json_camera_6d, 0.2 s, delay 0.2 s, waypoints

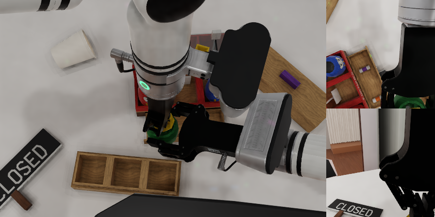R 0 30 599, -84 -14 52, 35 -87 34, 52. L -1 15 562, 0 36 93, -34 88 -34, 5. Camera 764, 0 -36 -93
{"right": {"position": [0.000, 0.030, 0.599], "rotation": [-0.408, -0.469, -0.783, 0.353, -0.872, 0.339], "gripper": 0.052}, "left": {"position": [-0.001, 0.015, 0.562], "rotation": [0.939, 0.320, -0.128, -0.344, 0.876, -0.338], "gripper": 0.005}}

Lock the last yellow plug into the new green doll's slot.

{"right": {"position": [0.000, 0.031, 0.598], "rotation": [-0.412, -0.463, -0.784, 0.348, -0.876, 0.334], "gripper": 0.011}, "left": {"position": [-0.003, 0.018, 0.569], "rotation": [0.942, 0.311, -0.125, -0.335, 0.880, -0.335], "gripper": 0.000}}
